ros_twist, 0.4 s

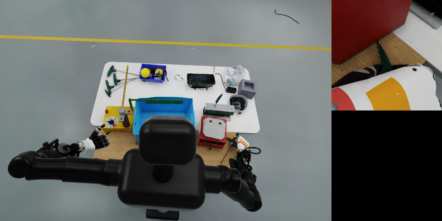R 356 -440 18, 56 52 -65, 71 -71 4, 15, tips -40 131 183, -44 170 202, -47 126 145, -65 132 133, -87 137 128. L 277 319 272, 85 -50 15, 11 -10 -99, 89, tips 33 80 193, 34 197 203, 41 119 149, 61 124 139, 84 127 136. Camera -169 -10 1284, 50 2 -87, 6 -100 2

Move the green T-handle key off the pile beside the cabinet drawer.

right_twist: {linear: {x: 0.000, y: 0.000, z: -0.023}, angular: {x: 0.00, y: 0.00, z: 0.00}}
right_gripper: {position: 0.000}
right_thumb: {thumb_x: 0.000, thumb_y: 0.000, thumb_z: 0.000}
right_index: {index_x: 0.000, index_y: 0.000, index_z: 0.000}
right_middle: {middle_x: 0.000, middle_y: 0.000, middle_z: 0.000}
right_ring: {ring_x: 0.000, ring_y: 0.000, ring_z: 0.000}
right_little: {little_x: 0.000, little_y: 0.000, little_z: 0.000}
left_twist: {linear: {x: 0.000, y: 0.000, z: 0.000}, angular: {x: 0.00, y: 0.00, z: 0.00}}
left_gripper: {position: 0.094}
left_thumb: {thumb_x: 0.000, thumb_y: 0.000, thumb_z: 0.000}
left_index: {index_x: 0.000, index_y: 0.000, index_z: 0.000}
left_middle: {middle_x: 0.000, middle_y: 0.000, middle_z: 0.000}
left_ring: {ring_x: 0.000, ring_y: 0.000, ring_z: 0.000}
left_little: {little_x: 0.000, little_y: 0.000, little_z: 0.000}
